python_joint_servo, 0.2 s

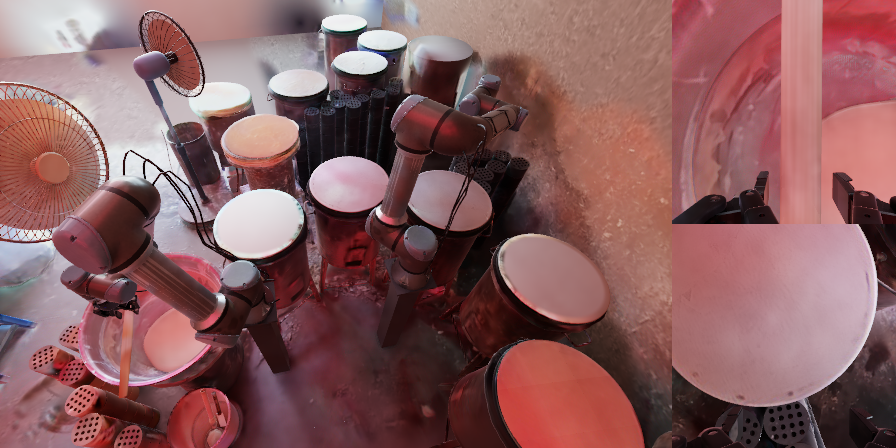R joints 35 -80 95 -105 -90 0, 424 -682 973, 0 0 -100, 82 57 0, 87. L joints 154 -67 128 -153 -92 -121, 91 778 709, 5 1 -100, 10 -100 -1, 55. Camera -548 115 1823, 62 -14 -77, -22 -98 0
right.servo_j([0.612, -1.395, 1.658, -1.834, -1.573, 0.002])
right.gripper.move(0.087)
left.servo_j([2.695, -1.171, 2.232, -2.663, -1.610, -2.118])
left.gripper.move(0.055)

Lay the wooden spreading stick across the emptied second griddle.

right.gripper.move(0.088)
left.servo_j([2.696, -1.155, 2.229, -2.668, -1.614, -2.117])
left.gripper.move(0.014)
